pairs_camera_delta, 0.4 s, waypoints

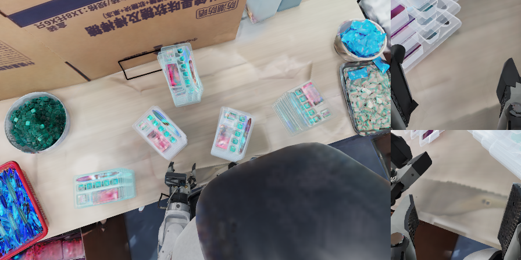R 106 150 947, -77 -48 43, 62 -37 70, 71. L -45 130 968, 7 -86 50, 100 7 -1, 72. Camera 1024, 0 -19 -98

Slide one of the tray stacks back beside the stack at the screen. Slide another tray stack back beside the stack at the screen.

R: position x=+13 y=-31 z=+2 rotation rx=+0.4 ry=+0.8 rz=+4.4 grip=-1 | L: position x=-20 y=-21 z=+2 rotation rx=+0.2 ry=+0.1 rz=-0.1 grip=-1
